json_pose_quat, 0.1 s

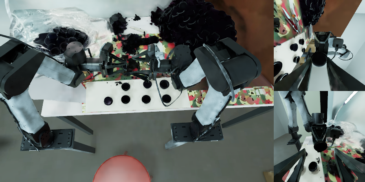R 254 -62 148, 10 100 -1, 99 -10 -4, 73. L 260 -16 140, -7 -100 -4, 7 -4 100, 40. Camera -103 -55 719, 39 -2 -92, -5 -100 0
{"right": {"position": [0.254, -0.062, 0.148], "rotation": [0.481, -0.536, -0.468, -0.511], "gripper": 0.073}, "left": {"position": [0.260, -0.016, 0.140], "rotation": [0.691, 0.721, 0.000, -0.049], "gripper": 0.040}}

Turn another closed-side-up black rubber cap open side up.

{"right": {"position": [0.257, -0.060, 0.153], "rotation": [0.481, -0.528, -0.473, -0.515], "gripper": 0.075}, "left": {"position": [0.257, -0.017, 0.153], "rotation": [0.703, 0.710, -0.023, -0.041], "gripper": 0.035}}
